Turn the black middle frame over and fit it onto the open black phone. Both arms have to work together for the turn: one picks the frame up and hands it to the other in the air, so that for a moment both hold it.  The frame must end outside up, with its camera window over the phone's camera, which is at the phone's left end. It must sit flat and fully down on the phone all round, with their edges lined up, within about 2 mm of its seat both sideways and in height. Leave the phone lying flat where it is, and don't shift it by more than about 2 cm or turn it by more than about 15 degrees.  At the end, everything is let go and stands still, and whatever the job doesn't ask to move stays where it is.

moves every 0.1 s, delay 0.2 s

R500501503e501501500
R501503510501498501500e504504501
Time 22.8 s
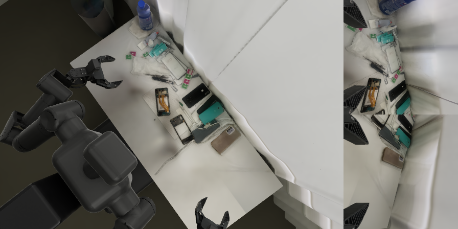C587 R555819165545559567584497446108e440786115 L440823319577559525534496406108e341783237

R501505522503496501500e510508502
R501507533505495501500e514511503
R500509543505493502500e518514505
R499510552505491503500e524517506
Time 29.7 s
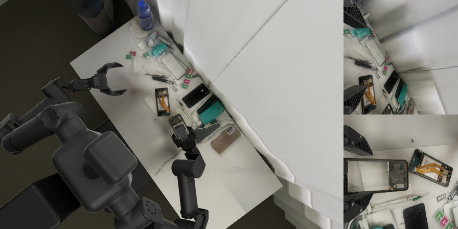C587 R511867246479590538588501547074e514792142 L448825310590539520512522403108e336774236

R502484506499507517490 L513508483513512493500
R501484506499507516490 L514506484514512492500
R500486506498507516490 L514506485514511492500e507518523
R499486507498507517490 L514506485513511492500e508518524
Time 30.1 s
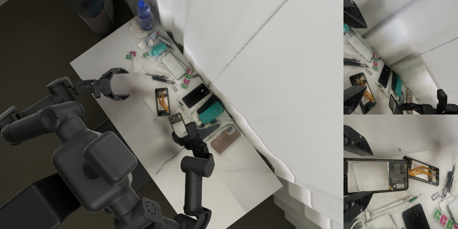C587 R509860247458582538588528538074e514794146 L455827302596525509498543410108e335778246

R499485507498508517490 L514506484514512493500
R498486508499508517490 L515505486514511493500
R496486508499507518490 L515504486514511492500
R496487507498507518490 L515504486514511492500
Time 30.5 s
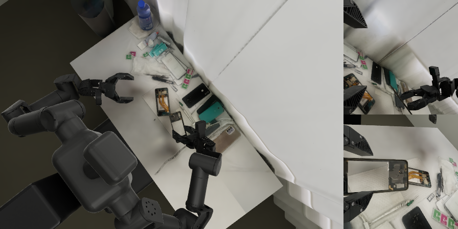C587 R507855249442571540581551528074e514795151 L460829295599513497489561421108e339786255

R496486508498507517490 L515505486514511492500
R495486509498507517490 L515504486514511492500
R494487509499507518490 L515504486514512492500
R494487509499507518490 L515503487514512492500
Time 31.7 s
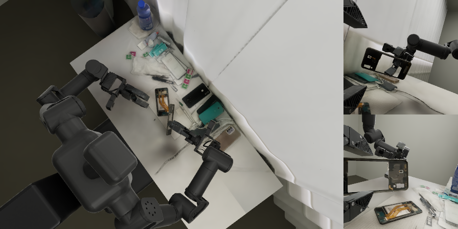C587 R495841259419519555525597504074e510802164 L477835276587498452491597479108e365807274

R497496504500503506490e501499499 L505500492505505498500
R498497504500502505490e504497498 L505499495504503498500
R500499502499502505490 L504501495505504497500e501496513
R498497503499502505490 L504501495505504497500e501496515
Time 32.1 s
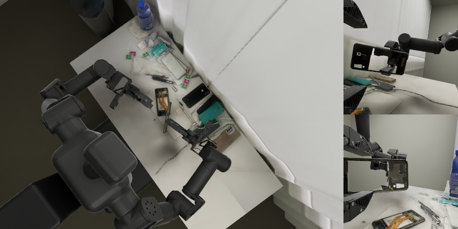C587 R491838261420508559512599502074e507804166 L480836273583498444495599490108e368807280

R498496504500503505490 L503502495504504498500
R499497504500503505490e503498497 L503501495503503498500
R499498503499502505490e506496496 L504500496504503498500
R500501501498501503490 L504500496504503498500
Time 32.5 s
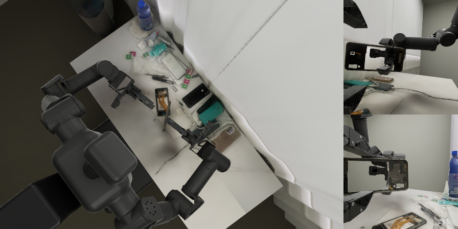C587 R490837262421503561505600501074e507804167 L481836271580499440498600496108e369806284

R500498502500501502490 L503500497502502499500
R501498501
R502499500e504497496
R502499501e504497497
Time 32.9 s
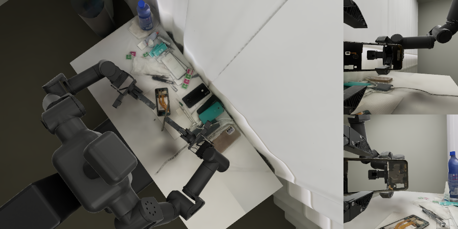C587 R489837263421501562501600500074e508804166 L483837270578500438500600500108e370806285

R503502500
R503500500
R502499501
hold
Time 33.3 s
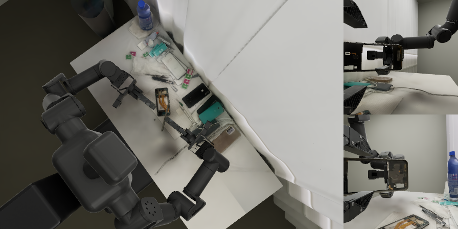C587 R489837263422500562500600500074e508803166 L483837269578500438500600500108e370806285

hold
hold
hold
hold
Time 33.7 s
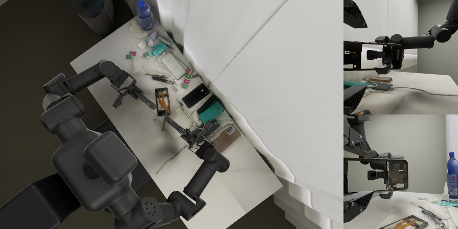C587 R489837263422500562500600500074e508803166 L483837269578500438500600500108e370806285

L507499493501500499491
L513499486501499499491
L512498487500499499493
L510498490499500499488
L511499491500500500491
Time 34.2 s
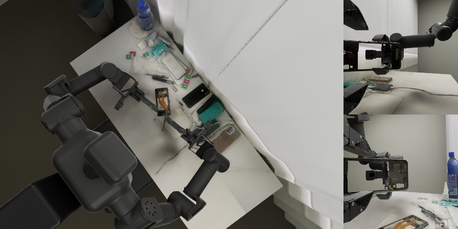C587 R489837263422500562500600500074e509803166 L486837267578501438500600501101e371807283

L511499492500499500493
L508497494
L507498494
L506499495
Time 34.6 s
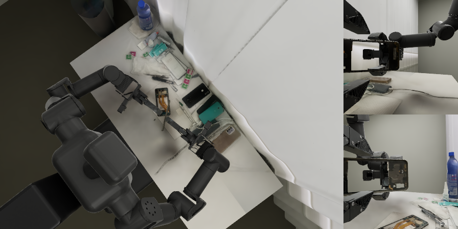C587 R489837263422500562500600500074e509803166 L489837263579501438500600501091e373809281

L505498496
L505499497
L504499498
L504499497
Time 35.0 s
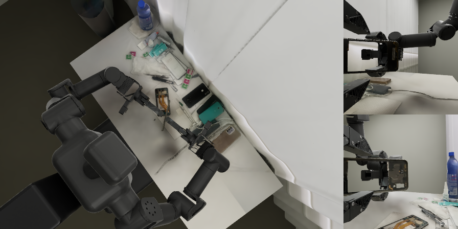C587 R489837263422500562500600500074e509803166 L491837262579501438500600501091e374810280

L505499497
L504499497
L502499499500500499473
L501499500500500499473
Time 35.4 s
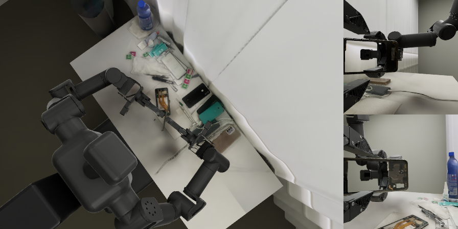C587 R489837263422500562500600500074e509803166 L492837261579500438500600501091e375810279

L501499500500500500478
L501500500500500500491
L501500500500500500491
L501500500500500500491
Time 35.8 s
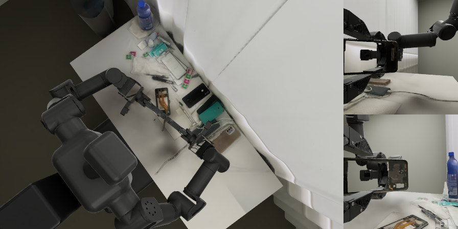C587 R490837263422500562500600500074e509803166 L492837261579500438500600501074e376810279

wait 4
R499500500500500500519
R499500500500500500519
R499499500500500501515
R500499500500501501507
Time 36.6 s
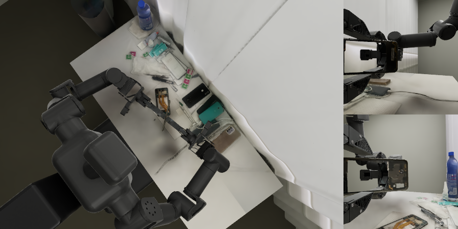C587 R490837263422500562501600500080e509803165 L493837261578500438500600501073e376810279

hold
hold
hold
hold
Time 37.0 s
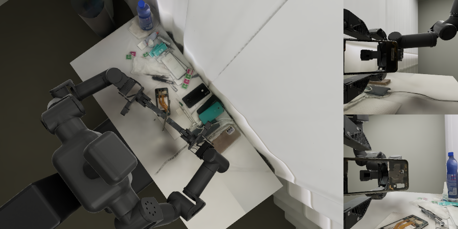C587 R489837263422500563500600500092e508803165 L493837261579500438500600501073e376810279

R505500496500500500516 L498503508500499507490
R510500492500500500516 L497505515501497514490
R513502491499500499513 L496506518502496517490
R512502491499500499506e516487492 L495506514502497518490
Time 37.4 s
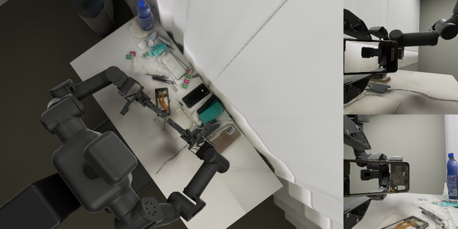C587 R490836262422499563499600501098e509803165 L493837262579506439493600500073e375810280

R511501491e517486491 L495507513502497518490
R511505489 L496508512502497518490
R510502491 L496509509501498518490
R510502492 L496508508501498518490
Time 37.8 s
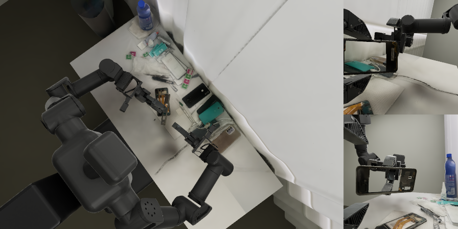C587 R495836259422500563500600500108e514799162 L491840269578529444466594501073e373808282

R511502493 L496508509502498518490
R510502493e512488496 L497508509502498518490
R509502494e512488495 L497508508502497518490
R508504492 L498508508502497518490
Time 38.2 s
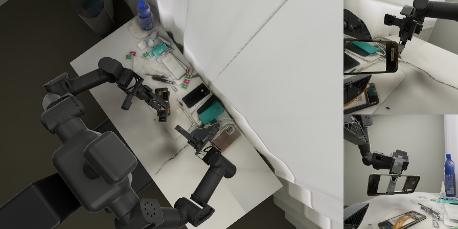C587 R498836256422499563499600501108e516796161 L489845273569550447442581500073e371806285

R506502495 L498509507502498518490
R505502496 L499509508502498517490
R504501497 L499509507502498517490
R503501498 L500509506502497518490
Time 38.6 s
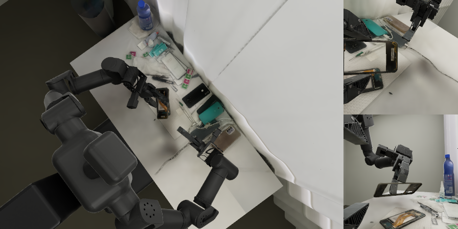C587 R501836254422500563500600500108e519793159 L488850277554568451421562499073e374806288

R502501499e506494499 L501509505501497517490
R501502499e506493499 L501510505501498517490
R502503498 L501512506502497518490
R501502499 L502512505502497518490
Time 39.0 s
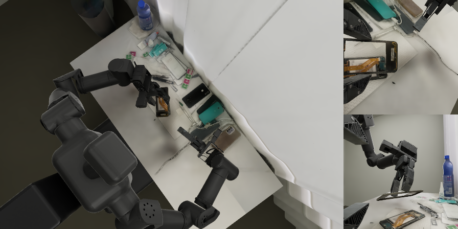C587 R501836253422499563499600500108e520792159 L486855280536582455408538496073e381808290

L501513504501497518490e526496516
L501514505502497518490e526493520
L499514507502499512490
L501512504501500505490
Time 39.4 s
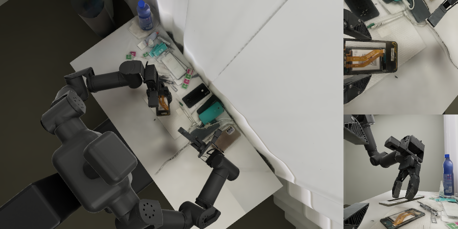C587 R502836253422500563500600500108e521791159 L486861281515589457401512491073e391808294

Re505494500 L499511503
Re505494500 L500509501501500502490e502492513
R500502499 L500508502e502491516
L499506504501501502490
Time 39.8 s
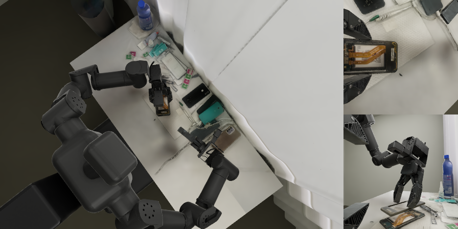C587 R502836253422500563500600500108e522791159 L486865283507590458401503490073e396807297

L500505502
L500504502500500501490
L500504501e502494509
L501504500500500501490e502493511
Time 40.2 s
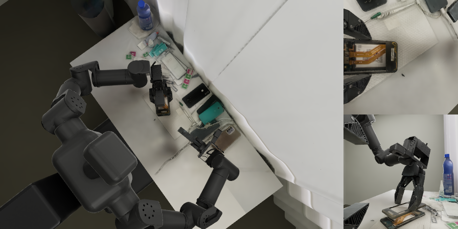C587 R502837253422500563500600500108e522790159 L485868284505591459400501491073e397805301

L499503503
hold
L500501502
hold
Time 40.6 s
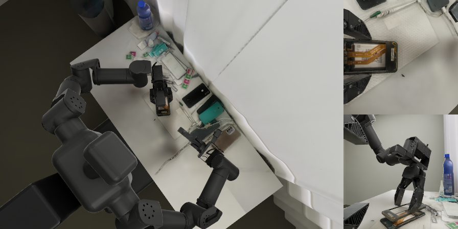C587 R502837253422500563500600500108e522790159 L486869283504591458400500491073e397803303

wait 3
L501500497
L502501494
L502501495
L502502495499500500490
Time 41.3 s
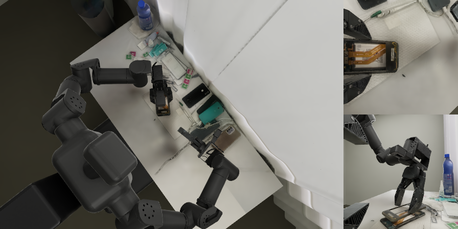C587 R502837253422500563500600500108e522790159 L486870283504591458400500490073e398803303

L502504496e502496506
L502504496e502495507
L500505500
L500505500
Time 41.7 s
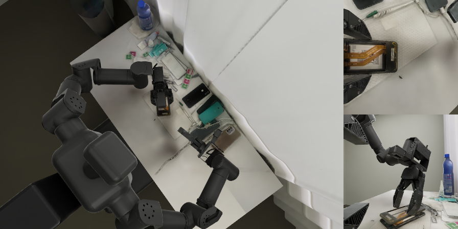C587 R502837253422500563500600500108e522790159 L487871281504590457400500490073e398803303

L500506500
L500503499
hold
Le501498503
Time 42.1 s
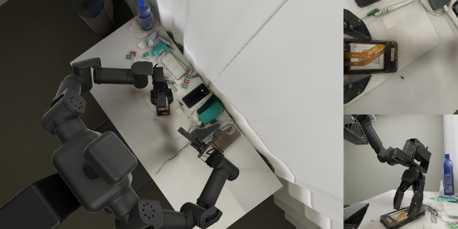C587 R502837253422500563500600500108e522790159 L486872282504591458400500490073e399802304

Le501498503
hold
hold
hold
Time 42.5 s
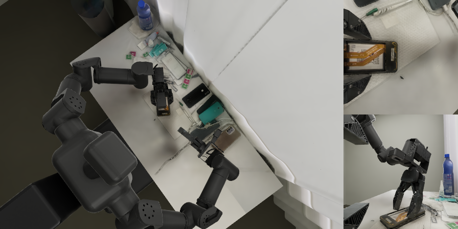C587 R502837253422500563500600500108e522790159 L486873281504591458400500491073e399802305

L500501501499500500490
L500502501
L500503502
L500502501
L500503500
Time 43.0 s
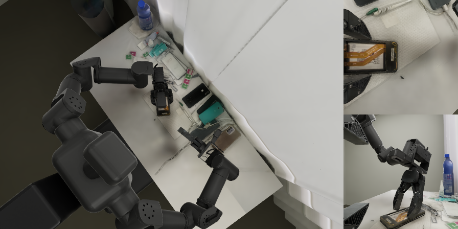C587 R502837253422500563500600500108e522790159 L486873282504590457400500491073e399802305

L500503499
L500503499
L500503499e502497504
L501502499e502497504
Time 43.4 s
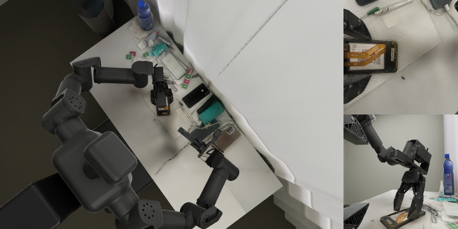C587 R502837253422500563500600500108e522790159 L486874282504590457400500490073e399802305

hold
hold
hold
hold
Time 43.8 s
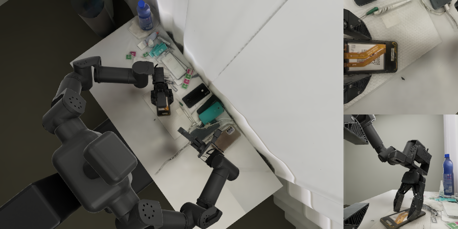C587 R502837253422500563500600500108e522790159 L487874281504590457400500491073e399801306

L499501500500500501514
L499501500500500501513
L500500500500500500510
hold
hold
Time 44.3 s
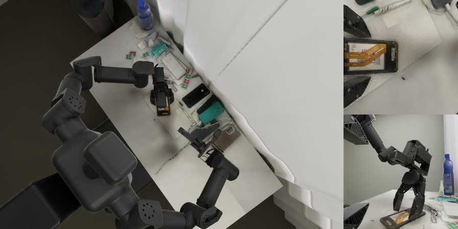C587 R502837253422500563500600500108e522790159 L486875282503590457400499491083e399801306

hold
hold
L500492500500500500515
L500485500500500500515
L500473501500500500519
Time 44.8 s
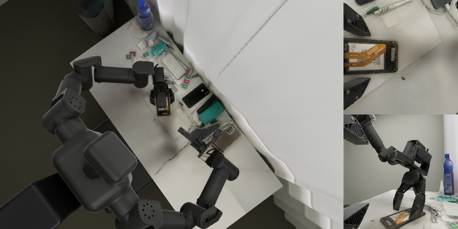C587 R502837253422500563500600500108e522790159 L487875282503590457400499491085e399801306

L500463501500500500512
L502459501500500499507
L502459501
L501476502e500489512
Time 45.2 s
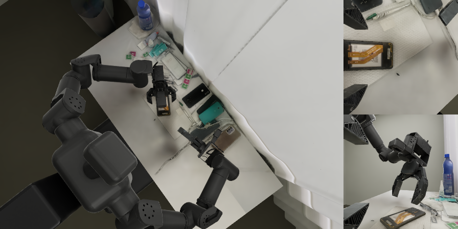C587 R502837253422500563500600500108e522790159 L486865281502590457400498491105e398800307

L502492502e500492509
L499501502
hold
hold
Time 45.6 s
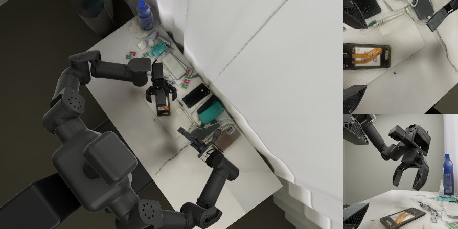C587 R502837253422500563500600500108e522790159 L486854282503590457400499491108e398797311

hold
hold
hold
hold
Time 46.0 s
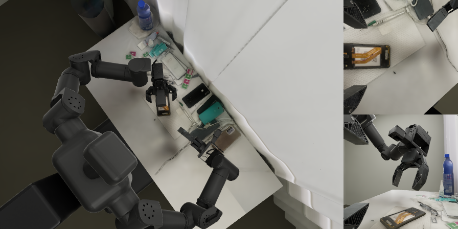C587 R502837253422500563500600500108e522790159 L486855281503590457400499491108e398797311

hold
hold
hold
hold
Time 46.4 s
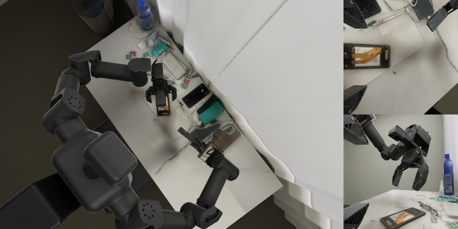C587 R502837253422500563500600500108e522790159 L486855281503590457400499491108e398797311

hold
hold
hold
hold
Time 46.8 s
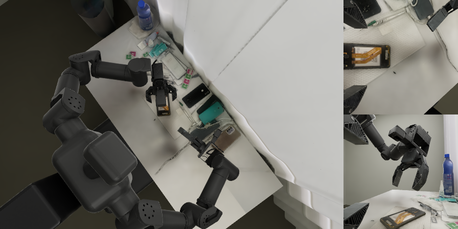C587 R502837253422500563500600500108e522790159 L486855281503590457400499491108e398797311

done
